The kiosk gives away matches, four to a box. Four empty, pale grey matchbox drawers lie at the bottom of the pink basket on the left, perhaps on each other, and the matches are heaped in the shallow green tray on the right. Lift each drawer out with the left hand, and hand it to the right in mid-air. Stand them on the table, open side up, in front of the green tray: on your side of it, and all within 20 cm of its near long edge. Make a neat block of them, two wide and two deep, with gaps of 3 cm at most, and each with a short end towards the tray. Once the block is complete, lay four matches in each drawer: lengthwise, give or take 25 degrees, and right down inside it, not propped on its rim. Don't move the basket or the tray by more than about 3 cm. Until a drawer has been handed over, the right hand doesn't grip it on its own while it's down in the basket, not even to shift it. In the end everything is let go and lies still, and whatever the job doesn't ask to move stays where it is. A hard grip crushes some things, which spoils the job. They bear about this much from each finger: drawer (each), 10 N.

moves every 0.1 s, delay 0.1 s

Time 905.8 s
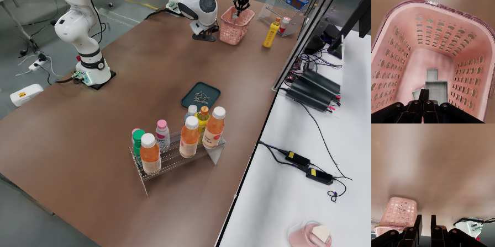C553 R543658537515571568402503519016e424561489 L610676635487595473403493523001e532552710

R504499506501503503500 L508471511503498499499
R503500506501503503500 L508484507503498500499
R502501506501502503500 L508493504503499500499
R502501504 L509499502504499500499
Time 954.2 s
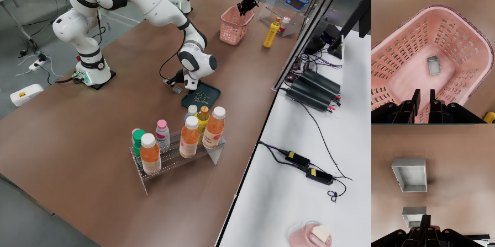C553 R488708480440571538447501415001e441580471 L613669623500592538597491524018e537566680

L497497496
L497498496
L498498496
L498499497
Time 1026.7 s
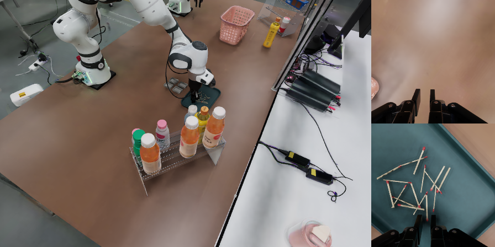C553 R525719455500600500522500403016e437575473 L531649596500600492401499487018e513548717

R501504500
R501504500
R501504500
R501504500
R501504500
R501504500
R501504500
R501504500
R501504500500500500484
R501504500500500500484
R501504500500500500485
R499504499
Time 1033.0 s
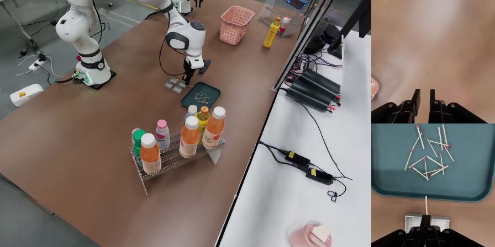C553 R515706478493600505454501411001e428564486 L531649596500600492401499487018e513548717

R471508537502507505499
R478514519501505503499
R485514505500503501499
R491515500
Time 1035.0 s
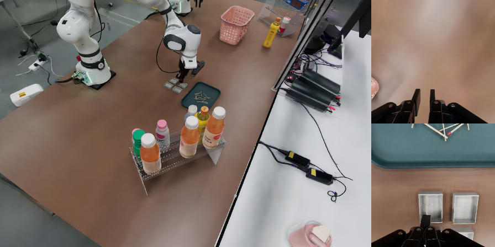C553 R507715490487599509448501415001e431566488 L531649596500600492401499487018e513548717

R499497501
R499497500
R499497499
R499497499
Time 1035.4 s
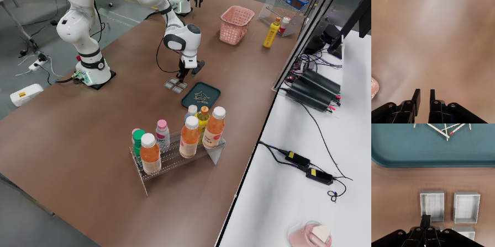C553 R507715491488599509448501415001e431566488 L531649596500600492401499487018e513548717

R499498499
hold
hold
hold
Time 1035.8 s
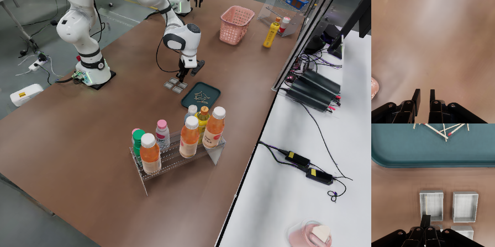C553 R507714491488599509448501415001e430566488 L531649596500600492401499487018e513548717

hold
R500501500500500500514
R500501500500500500509
R500500500500500500509
hold
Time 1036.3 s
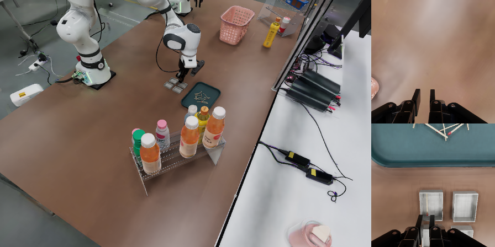C553 R507714491488599509448501415011e430566488 L531649596500600492401499487018e513548717

hold
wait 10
R503483496500498500500
R505466493500496499500
R519467473499486497500
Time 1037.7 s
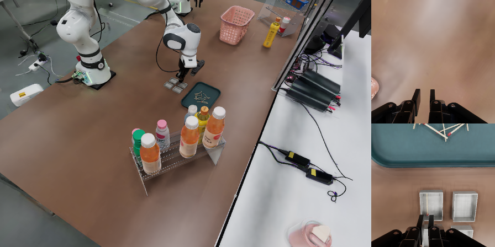C553 R507713490488599509448501415010e429565488 L531649596500600492401499487018e513548717

R532473455499477495500
R542487440499470493500
R547500430498466494500
R549509429496465494500
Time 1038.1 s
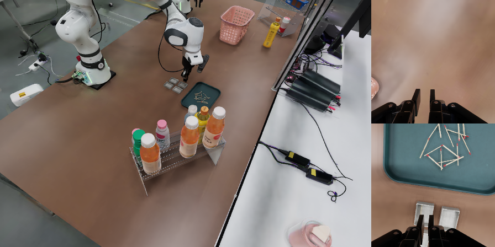C553 R515703479494600507465504406010e426563486 L531649596500600492401499487018e513548717

R553516431496465495500
R550524443496469496500
R546530452496473497500
R535536470497481498500
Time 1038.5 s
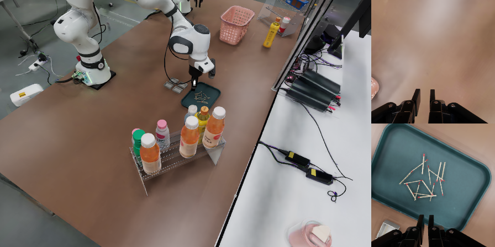C553 R525702460499600503496503400010e430567479 L531649596500600492401499487018e513548717

R526539483498488499500
R518536492498492500500
R514532495498494500500
R512525495498495500500
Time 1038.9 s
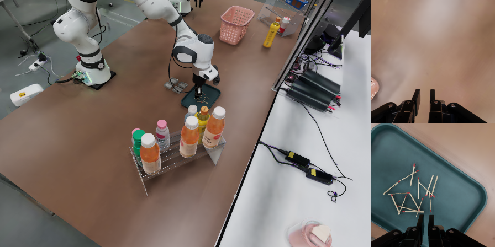C553 R530710455500600502505502400010e436573475 L531649596500600492401499487018e513548717

R511520495498495499500
R511518494498495499500
R510517494498495500500
R509518494498495500500
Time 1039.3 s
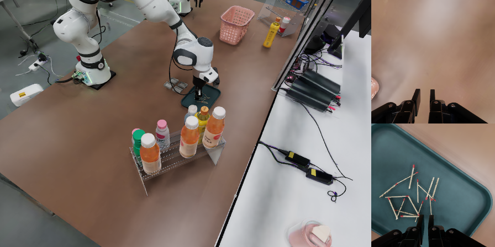C553 R530713455500600502506502400010e438575474 L531649596500600492401499487018e513548717

R509519494498495500500
R510518494498496500500
R510517494498496500500
R510516494498496500500
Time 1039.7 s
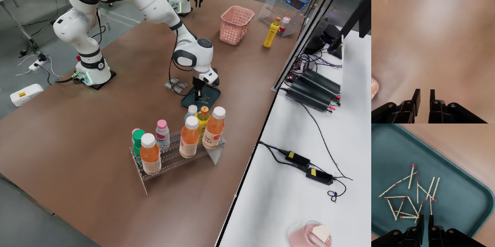C553 R530715455500600502506502400010e438576474 L531649596500600492401499487018e513548717

R510516494498496500500
R509516494498496500500
R509516494498496500500
R509516494498496500500
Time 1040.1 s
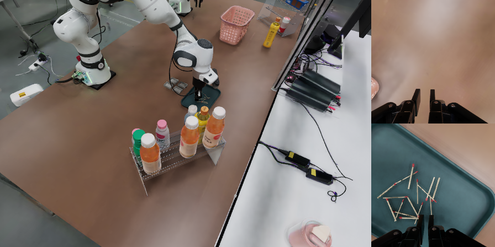C553 R530715455500600502506502400010e439576474 L531649596500600492401499487018e513548717

R509516494498496500500
R509515494498496500500
R509514493498496500500
R510514493498496500500
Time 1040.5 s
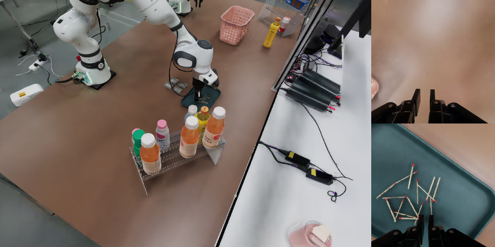C553 R530716455500600503506503400010e439577474 L531649596500600492401499487018e513548717

R510513493498496500500
R509513494498496500500
R506510496499497500500
R503505497
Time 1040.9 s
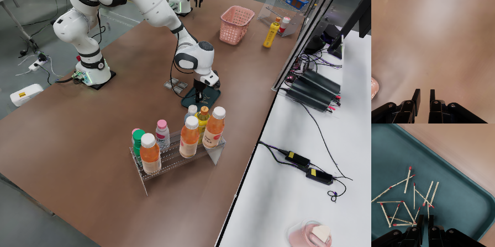C553 R532718454500600501509501400010e440579473 L531649596500600492401499487018e513548717

R501502499
R498502499
R497502500
R497502500
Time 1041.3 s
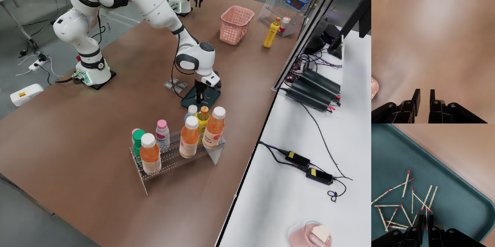C553 R533719454500600501510501400010e441580473 L531649596500600492401499487018e513548717

R497502500500500500490
R497502500500500500490
R497502500500500500490
R497502499
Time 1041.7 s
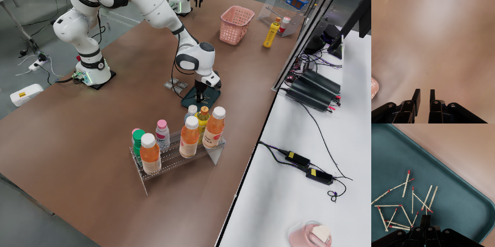C553 R533719454500600501510501400001e441580473 L531649596500600492401499487018e513548717

R497501500
R497501500
R497501500
R497501500
R497501500
R497501500
R497499500
R497498500
R497491500
R497483500
R497467500
R496450500500501500499
R487445509500514500499
R477447519500526501499
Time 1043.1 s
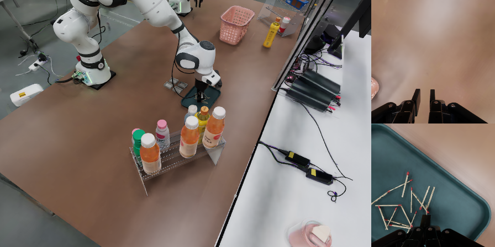C553 R534715453501600500509500400001e440578474 L531649596500600492401499487018e513548717

R469459528501534501499
R463472533501537501499
R465480530502532501499
R470483525502528501499
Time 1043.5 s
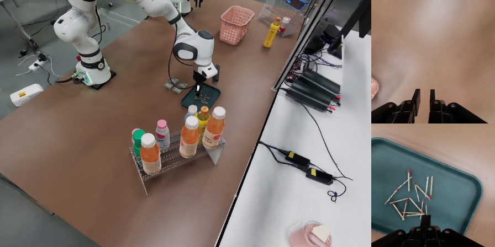C553 R530707457500600499481499402001e435572477 L531649596500600492401499487018e513548717

R479484517502519500499
R485484511501512499499
R489484509501508499499
R491484509501506499499
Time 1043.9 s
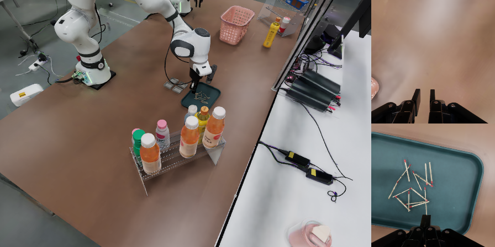C553 R525707460499600499466499406001e433569480 L531649596500600492401499487018e513548717

R492484509502506499499
R492483510502505499499
R493484508501504499499
R495486506
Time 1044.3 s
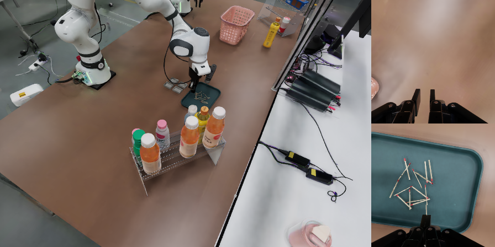C553 R524706461499600500463500407001e432568481 L531649596500600492401499487018e513548717

R496491503
R498497501
hold
R501504498
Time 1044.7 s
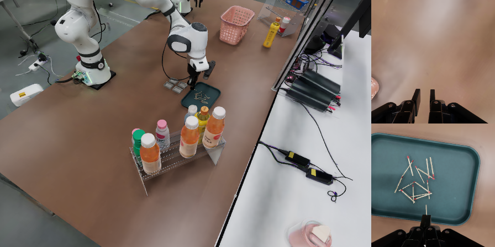C553 R523702463501600500461500408001e429565482 L531649596500600492401499487018e513548717

R502503499
R503503500
R503503500
R503503500
R504503500
R504503500
R504503500
R504502500
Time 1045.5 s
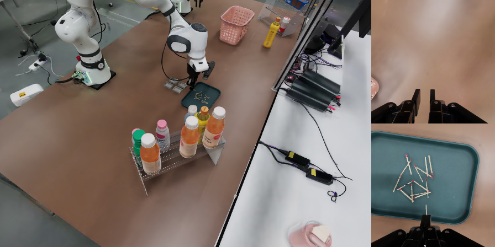C553 R522703463500600500461500408001e429566482 L531649596500600492401499487018e513548717

R504501500
R504500500
R502500500
hold
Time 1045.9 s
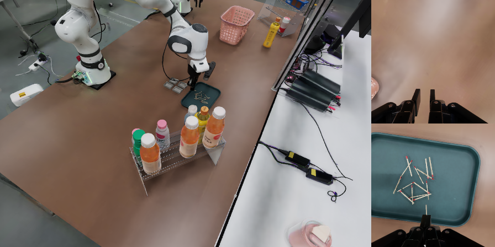C553 R523703462500600500461500408001e430566482 L531649596500600492401499487018e513548717

hold
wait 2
R485500509501503502499
R471501519503507505499
R454502531504511507499
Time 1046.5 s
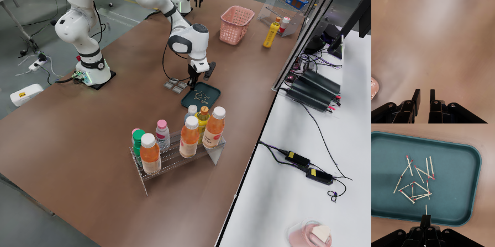C553 R523704463499600501460500408001e430566482 L531649596500600492401499487018e513548717

R441501539504514509499
R440502537503514508499
R444503533502512507499
R459508520501509504499
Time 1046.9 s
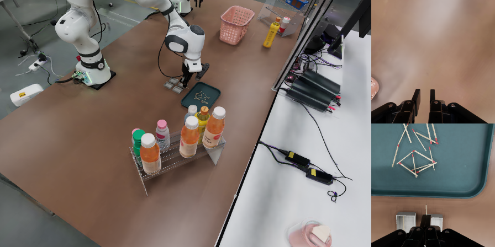C553 R511708474489599507450501413001e428565484 L531649596500600492401499487018e513548717

R472513510500506502499
R483512504500504500499
R491511501499503498499
R495510500499503498499
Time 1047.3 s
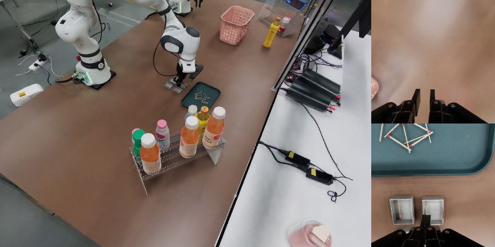C553 R503711478486599509447500415001e427564485 L531649596500600492401499487018e513548717

R496510500499503498499
R497509500499503498499
R497507500499502498499
R497505500499502498499
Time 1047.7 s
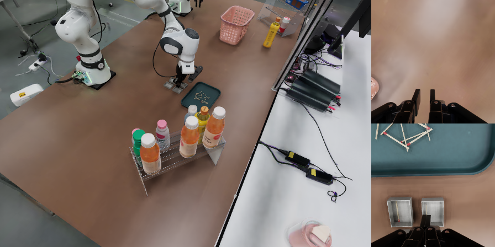C553 R503713478486599509446500416001e428565485 L531649596500600492401499487018e513548717

R497503500499502498499
R497502500499502498499
R497502500499502498499
R496502500
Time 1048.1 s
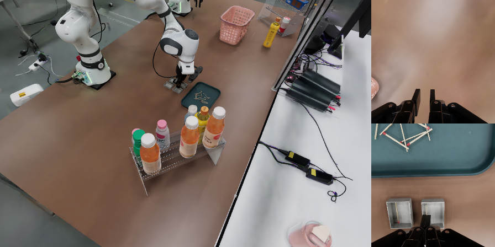C553 R503714478486599509446500416001e429565485 L531649596500600492401499487018e513548717

R496501500
R497499500
R499498500
R500497499
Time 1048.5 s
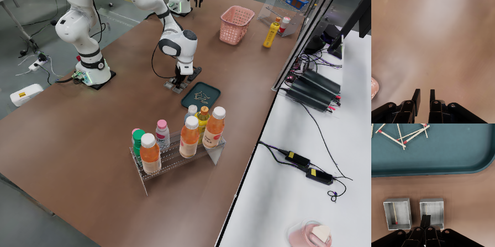C553 R502715478487599508445500416001e429565485 L531649596500600492401499487018e513548717

R500496499
R500496500
R500496500
R500497500
R499497500
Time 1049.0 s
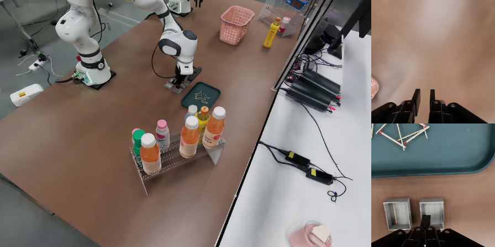C553 R503715478488599508445500417001e428565485 L531649596500600492401499487018e513548717

R498498500
R498499500
R497500500
R498500500
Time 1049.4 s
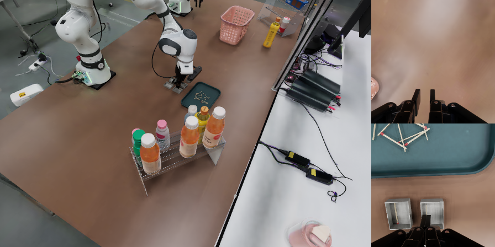C553 R503714478488599508445500417001e428565485 L531649596500600492401499487018e513548717

hold
hold
hold
R499500500500500500514
R499500500500500500506
